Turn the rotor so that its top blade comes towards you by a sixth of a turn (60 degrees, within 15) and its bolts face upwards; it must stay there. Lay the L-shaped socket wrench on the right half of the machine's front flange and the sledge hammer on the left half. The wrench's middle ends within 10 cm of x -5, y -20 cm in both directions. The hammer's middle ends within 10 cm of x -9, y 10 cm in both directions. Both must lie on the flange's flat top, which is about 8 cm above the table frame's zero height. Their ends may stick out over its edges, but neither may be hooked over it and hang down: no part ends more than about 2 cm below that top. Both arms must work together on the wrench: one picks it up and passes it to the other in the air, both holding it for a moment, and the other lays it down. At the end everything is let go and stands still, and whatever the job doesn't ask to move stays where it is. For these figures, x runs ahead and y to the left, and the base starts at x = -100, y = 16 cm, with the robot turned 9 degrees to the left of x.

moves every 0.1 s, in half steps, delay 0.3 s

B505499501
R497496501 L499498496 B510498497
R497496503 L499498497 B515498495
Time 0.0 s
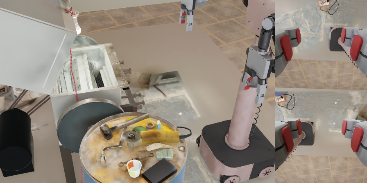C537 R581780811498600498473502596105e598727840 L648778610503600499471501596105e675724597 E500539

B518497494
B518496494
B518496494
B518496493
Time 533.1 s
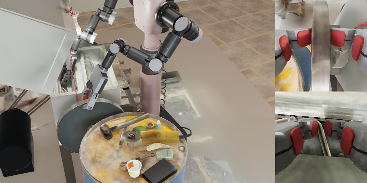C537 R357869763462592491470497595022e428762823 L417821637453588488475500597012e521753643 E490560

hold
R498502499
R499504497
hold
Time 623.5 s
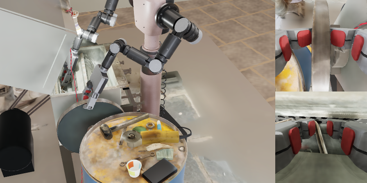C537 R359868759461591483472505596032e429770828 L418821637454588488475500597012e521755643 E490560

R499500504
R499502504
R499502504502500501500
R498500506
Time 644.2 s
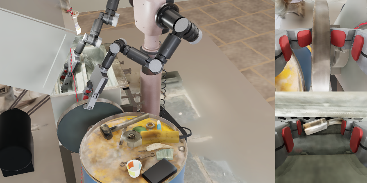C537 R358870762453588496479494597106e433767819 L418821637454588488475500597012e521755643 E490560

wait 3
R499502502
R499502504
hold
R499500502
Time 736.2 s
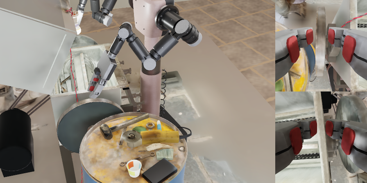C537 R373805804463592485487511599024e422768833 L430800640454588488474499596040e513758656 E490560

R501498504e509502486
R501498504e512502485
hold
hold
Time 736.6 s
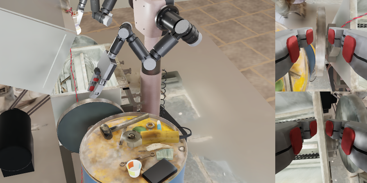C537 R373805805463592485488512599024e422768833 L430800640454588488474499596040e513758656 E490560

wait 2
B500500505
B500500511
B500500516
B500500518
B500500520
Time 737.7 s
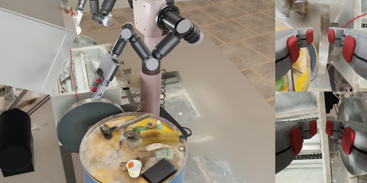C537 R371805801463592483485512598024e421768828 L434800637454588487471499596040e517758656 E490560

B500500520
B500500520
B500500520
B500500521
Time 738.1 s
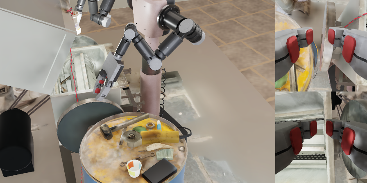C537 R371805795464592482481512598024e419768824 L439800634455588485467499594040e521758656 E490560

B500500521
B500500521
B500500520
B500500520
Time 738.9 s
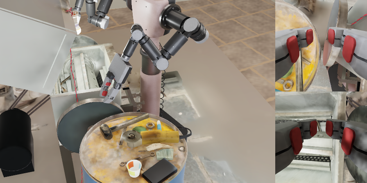C537 R369805784465592479474512596024e416768816 L450800628456588481460499592040e530758656 E490560

hold
hold
hold
hold
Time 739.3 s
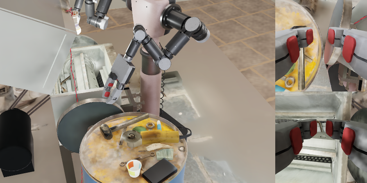C537 R369805780466592479472512595024e415768814 L454800627456588480458499591040e532758657 E490560

R501512498504502502500 L494498503500502500500
R503522495505504503500 L484498507500504500500
R506526494505502503500 L483500511500504500500
R506526494508502502500 L483500511500504500500
R505526496508502502500 L484498509
R505524496505502503500e524516493 L484498509500504500500
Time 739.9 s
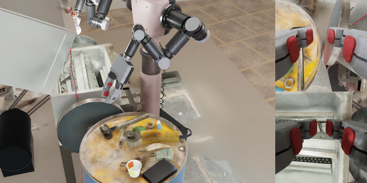C537 R369808780464591481473509596024e417770814 L452800628456588481459499591040e532757657 E490560

R505526496506502501500e528516490 L483498511500506500500
R507528492506502501500 L483498511
R506526494508502502500 L481500510500504500500
R507524495508502502500 L484500509
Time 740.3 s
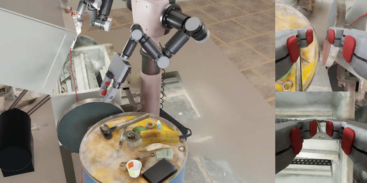C537 R370813779462591487475504597024e420774814 L448799630455588482462499592040e531756657 E490560

R500524496 L484498509500504500500
R496526495 L480498512500506500500
R495526497 L480500512
R494526499 L480500512500504500500
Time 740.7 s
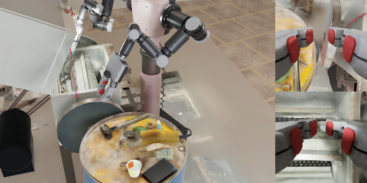C537 R371818777460591492476498597024e423776813 L445799632455588484464499593040e529754658 E490560

R496516500 L486498508
R498514499 L487498507500504500500
R496518495 L486500508
R496520498 L486500508500502500500
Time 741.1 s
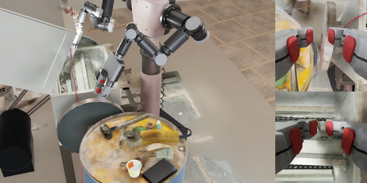C537 R370824776460591491475498597024e425779816 L440799634454588485467499595040e528752659 E490560

R496518500502502501500 L486500508500504500500
R496516500 L487498507
R498514499 L490498506
R498510499 L493498505500502500500
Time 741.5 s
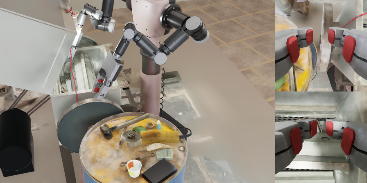C537 R369828775460591492476498597024e425780818 L437799636454588486470499595040e527751659 E490560

R498510499 L493500505
R498510499 L491500504500502500500
R498508499 L491498504
R498508499 L493498505
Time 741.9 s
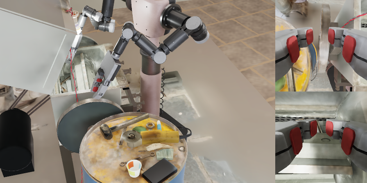C537 R368831774460591492476498597024e426781819 L435799637453588487471499596040e526750660 E490560

R497508501 L494500503500502500500
R497506501 L495500504
R498506499 L496500503
R500506500 L495500502
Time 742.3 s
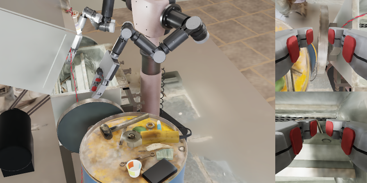C537 R368832774460591492476498597024e426782820 L433799638453588488472499596040e525749660 E490560

R499504502 L496500503500502500500
R498504499 L496498503
R500504500 L496498503
R500504500 L496500503
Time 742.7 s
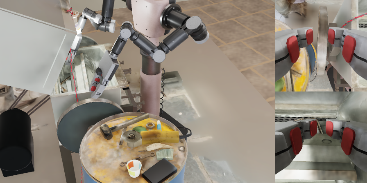C537 R368834774460591492476498597024e427782820 L432799639453588488473499596040e525748660 E490560

R498504499 L496500503
R497504501 L496500503498502499500
R499504502 L496500503
R500504500 L496498503
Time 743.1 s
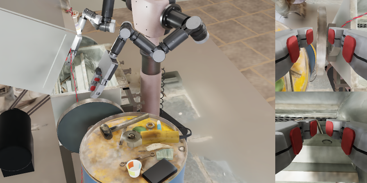C537 R367835774460591492476498597024e427783821 L431799639453588488473499596040e525748661 E490560

R500504500 L497498501
R500504500 L496500503
R498504499 L496500503
hold
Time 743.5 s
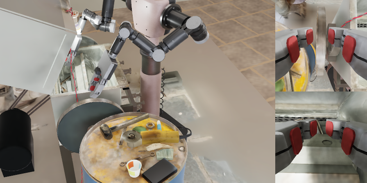C537 R367836774460591492476498597024e427783821 L431799640453588488474499597040e524747661 E490560

hold
hold
hold
R496512498 L496506498500502500520
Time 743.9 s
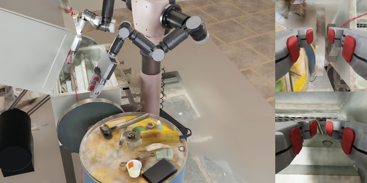C537 R367836773460591492476498597024e427783821 L430799640453588488474499597040e524747661 E490560

R493522496 L494512499500502500520
R494526499 L494514499
R494526499 L492514498
R496516498 L496508498
R495516497 L496512498
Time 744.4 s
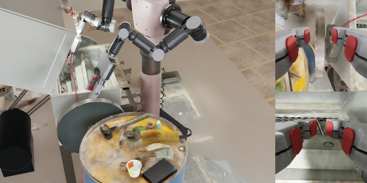C537 R366839773460591492476498597024e427784822 L429800640453587489475499597059e524747661 E490560

R493524496 L490518497
R492526498501500498500 L490520497
R492524498 L492518498
R494516499 L494512499
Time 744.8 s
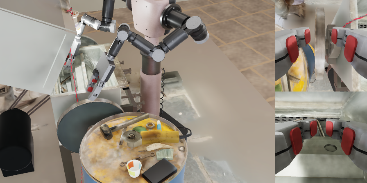C537 R365843772460591492476498597024e427784824 L427802640453587489475499597059e524747661 E490560

R495516497 L494514499
R493524496 L489520499
R492526498 L489522499
R494520499 L492518498
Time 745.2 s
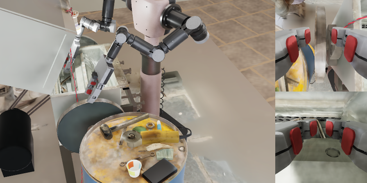C537 R363849771460591493476498597024e427785825 L425806639453587489475499597059e524748662 E490560

R495518497 L492516498
R493518496501500498500 L492514498
R494516499 L494514499
R494514499 L494512499
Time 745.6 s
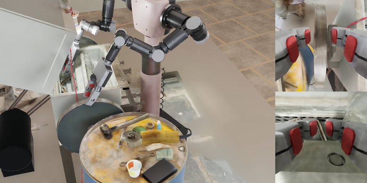C537 R362854770460591493476498597024e427785826 L423811639453587489475499597059e524748662 E490560

R495514497 L495510497
R496510498 L496508498
R496508498 L496508500
R496508498 L496508500e502492492
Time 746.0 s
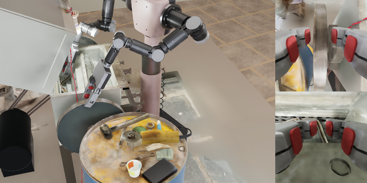C537 R361857770461592493476497597024e427785826 L422814638453587489475499597059e524748662 E490560

R498508499 L496508500e502492492
R496508498 L497508496
R496508498 L496508498
R496506498 L496506498
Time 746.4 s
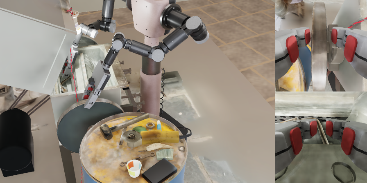C537 R360859769461592493476497597024e427785826 L421816639453588489475499597059e524748662 E490560

R496504498 L498506499
hold
R498502499 L499502502500500500495
R498504499 L498502499500500500495
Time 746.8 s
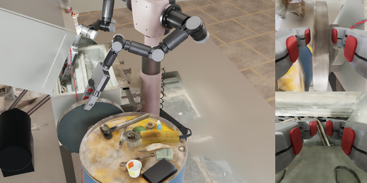C537 R359861769461592493476497597024e427785826 L420818638453588489475499597059e524748662 E490560

L498502499
R498502499 L498502499
R498504499 L497502501
R498504499 L497502501
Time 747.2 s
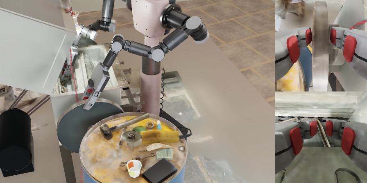C537 R359862769461592493476497597024e427785826 L420818638453588489475499597052e524748662 E490560

R498504499 L500502500
R498504499 L500502500
R498502499 L498504499
R498502499
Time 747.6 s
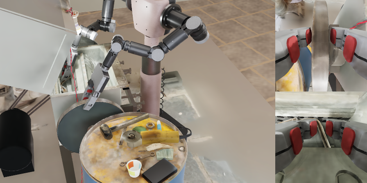C537 R359863768461592493476497597024e427785826 L419819638453588489475499597052e524747662 E490560

R498504499 L498502499
R498504499
hold
hold
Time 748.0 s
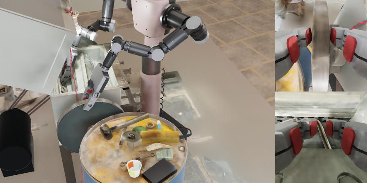C537 R358864768461592493476497597024e426785826 L419819638453588489475499597052e524747662 E490560

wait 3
L500500500500500500493
L500500500500500500493
hold
hold
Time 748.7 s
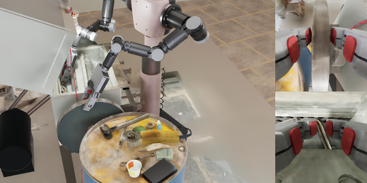C537 R358864768461592493476497597024e426785826 L419820638453588489475499597053e523747662 E490560

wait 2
L500500500500500500494
L499500502500500500494
L497500501
L498502499500500500492
L498502499500500500486
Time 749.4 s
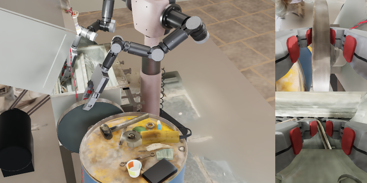C537 R358864768461592493476497597024e426785826 L419820637453588489475500597039e523747662 E490560

hold
L498502499502498501495
L498504499
L500504500501498498496
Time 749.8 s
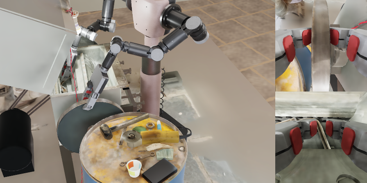C537 R358864769461592493477497597024e427785827 L418821637453588488476500597024e523747662 E490560

L498502499
hold
hold
L501500498502498501505
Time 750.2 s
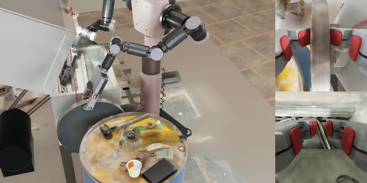C537 R358864769461592493477497597024e427785827 L418822638454588489477500597016e522747663 E490560

L501498498502498501505
L501498498502498501505
L500500500502498501506
L500498500500498500505
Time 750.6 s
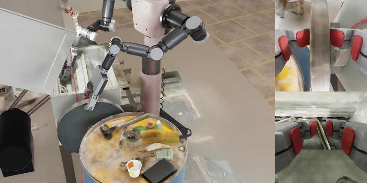C537 R358864769461592493477497597024e427785827 L419823638455589489477500597012e522746663 E490560

hold
hold
L501500498502498501505
L501500498502498501505
hold
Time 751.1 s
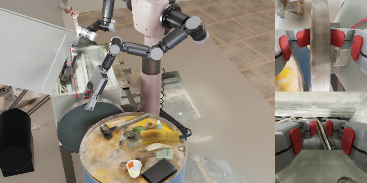C537 R358864769461592493477497597024e427785827 L419823638455589489476500597012e522746663 E490560

L500498500500500500505
R498504499 L500500500500500500505
R496506500 L501502498500500500505
R496508500501500503500 L501500498500500500505
R496504498
R500504500
R497506501499502502500
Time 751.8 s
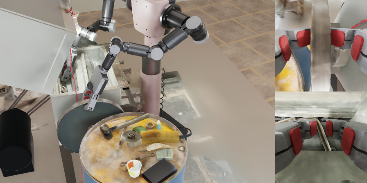C537 R357865768461592493477497597024e427785827 L419823638455588489476499597012e522746663 E490560

R497506501 L501500498
R499506502
R497502501 L500502500
R498502499
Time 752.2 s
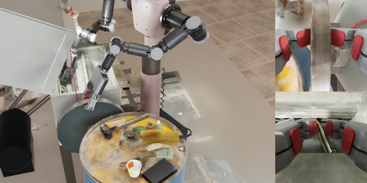C537 R357866768460591493478497597024e427785827 L419823638455588489476499597012e522746663 E490560

R498504499
R499504502501500503500
R498504499
R500504500
